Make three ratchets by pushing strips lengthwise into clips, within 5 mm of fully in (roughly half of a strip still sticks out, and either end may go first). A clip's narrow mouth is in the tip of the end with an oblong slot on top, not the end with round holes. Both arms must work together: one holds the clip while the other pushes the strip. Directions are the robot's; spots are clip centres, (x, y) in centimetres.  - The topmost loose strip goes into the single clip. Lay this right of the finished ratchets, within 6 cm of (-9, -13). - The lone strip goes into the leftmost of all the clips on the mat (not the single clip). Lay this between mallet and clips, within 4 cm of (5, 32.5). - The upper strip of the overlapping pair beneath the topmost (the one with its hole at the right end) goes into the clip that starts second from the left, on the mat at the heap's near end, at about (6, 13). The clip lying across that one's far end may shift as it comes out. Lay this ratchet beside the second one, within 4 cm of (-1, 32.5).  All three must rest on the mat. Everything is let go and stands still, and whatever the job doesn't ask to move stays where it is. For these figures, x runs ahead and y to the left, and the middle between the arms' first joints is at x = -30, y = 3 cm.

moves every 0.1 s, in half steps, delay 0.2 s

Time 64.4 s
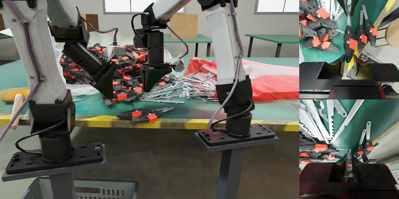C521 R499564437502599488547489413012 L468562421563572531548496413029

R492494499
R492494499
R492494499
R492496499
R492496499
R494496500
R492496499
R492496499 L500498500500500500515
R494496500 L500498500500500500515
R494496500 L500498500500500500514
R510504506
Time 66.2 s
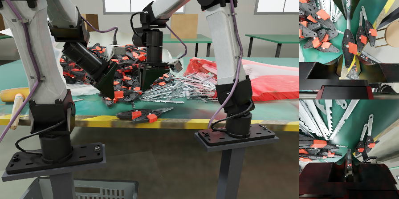C521 R496562436498599486548489413012 L469562421563571531548495412042

R587502500505502493490 L490492478497482503500
R586496493509504495490 L490504478492474503500
R588498487509506495490 L490518478488470504500
R602502480508510492490 L487524484489464506500
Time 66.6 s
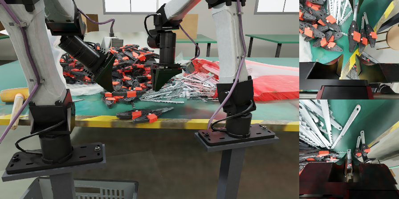C521 R509564438497599485542488410012 L467556422562569538552499415042

R582502487508508492490 L489520491493470506500
R582504487508508492490 L488516497495468507500
R587508484508508490490 L487516499497464507500
R604510479506512490490 L487516499497462507500
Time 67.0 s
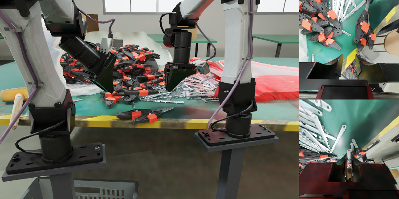C521 R520563436494599487535490407012 L467556420558570542563495422042

R586506482506508490490 L486516498499466508500
R586506482506506490490 L483514504499464508500
R591508480505506487490 L483516504499464508500
R605510472505510487490 L485516505500460506500
